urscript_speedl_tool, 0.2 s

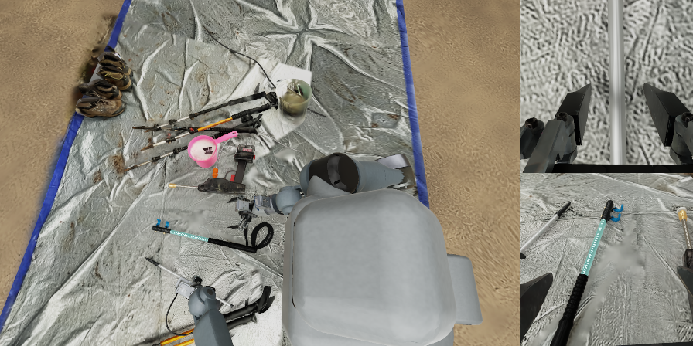R -135 1095 248, -81 58 -4, -6 -1 100, 101. L -315 1315 -15, -38 90 19, 45 0 89, 46. Camera 1329, 0 93 37, 100 0 0

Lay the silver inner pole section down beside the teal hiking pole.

speedl(in_tool([0.000, 0.000, 0.000, 0.00, 0.00, 0.00]), a=5) # right
rq_move(0) # right
speedl(in_tool([0.003, 0.004, -0.001, 0.03, -0.01, 0.00]), a=5) # left
rq_move(255) # left
